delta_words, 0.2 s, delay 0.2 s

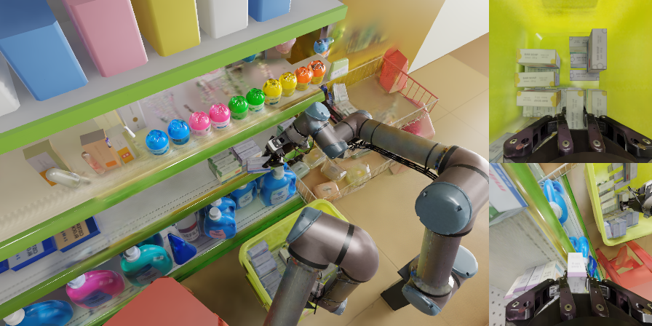R 82 987 715, -57 82 -9, 13 -1 -99, 34. L 235 1433 399, 0 100 4, 54 3 -84, 34. Camera 1584, 0 81 58, 100 0 0

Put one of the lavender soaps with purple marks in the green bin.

R right 48 up 31 near 60 tipaway 1 ccw 1 tipright 1 close 34 L down 16 near 2 tipnear 1 tipleft 1 open 12
